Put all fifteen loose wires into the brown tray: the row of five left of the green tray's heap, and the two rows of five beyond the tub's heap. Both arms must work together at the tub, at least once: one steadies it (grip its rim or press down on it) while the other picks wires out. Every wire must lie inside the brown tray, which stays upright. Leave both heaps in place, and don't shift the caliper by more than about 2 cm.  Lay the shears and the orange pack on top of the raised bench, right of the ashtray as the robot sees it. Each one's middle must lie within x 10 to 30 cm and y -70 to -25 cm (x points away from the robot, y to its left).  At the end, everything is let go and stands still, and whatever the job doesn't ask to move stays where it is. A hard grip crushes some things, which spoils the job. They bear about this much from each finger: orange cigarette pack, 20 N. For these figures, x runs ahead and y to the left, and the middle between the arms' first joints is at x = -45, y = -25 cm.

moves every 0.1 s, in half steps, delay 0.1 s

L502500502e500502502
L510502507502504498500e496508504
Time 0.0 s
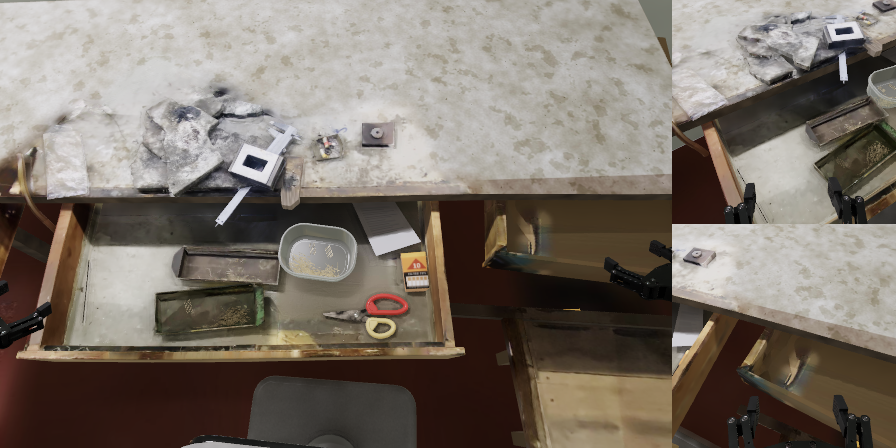C566 R610647301474560576594499534070e603650191 L389651288531559574592502460070e394616164

L523506515506508496500e493518510
L533510522508512496500e489530515
L546510529510516493500e487538523
L560508537514522493500e484544529
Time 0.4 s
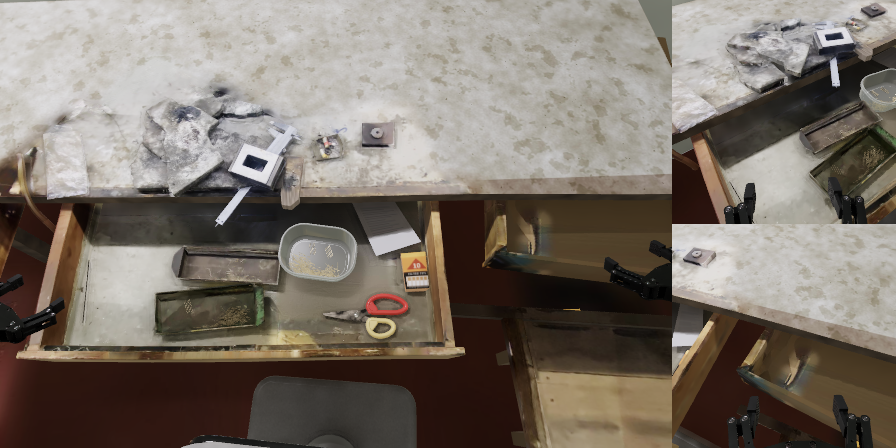C566 R610647301474560576594499534070e603650191 L394653291537556575589502455070e392620167

L572508540516526493500e482548537
L583506541518530493500e481552543
L595502543520534495500e479554551
L605500542522536497500e477554559
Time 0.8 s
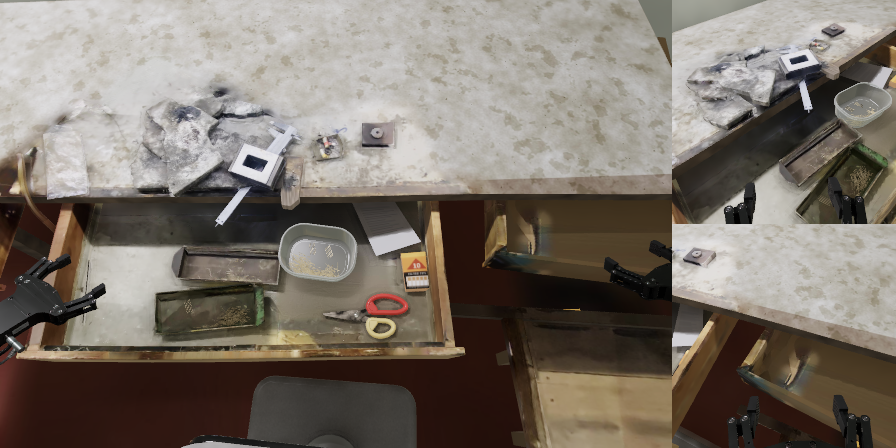C566 R610647301474560576594499534070e603650191 L409654299553546572579504439070e388629174

L613496539522540499500e476550568
L620494533522544501500e475546578
L624492525524548505500e475540584
L623494515527550508500e477532587
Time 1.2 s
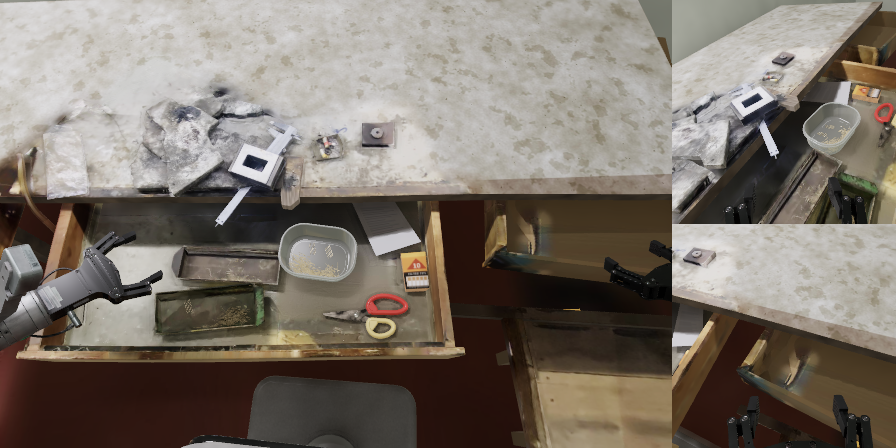C566 R610647301474560576594499534070e603650191 L432655305572536560558516420070e384638188

L619496507527550512500e477522589
L612500497527552516500e477512591
L599508488527552522500e479502591
L585516481526550527500e481492587
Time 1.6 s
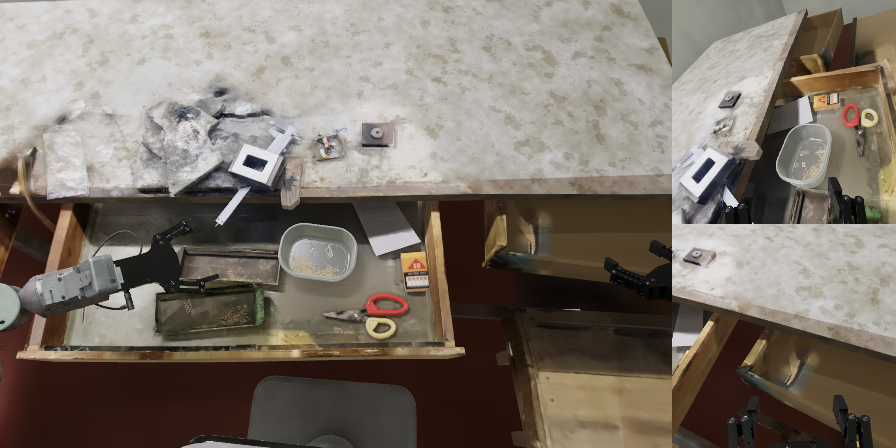C566 R610647301474560576594499534070e603650191 L455655306586535537524537410070e379642205

L569524476526550529500e481482583
L549532475526548533500e481472577
L527542478524546537500e482464571
L505546480522542539500e484458563
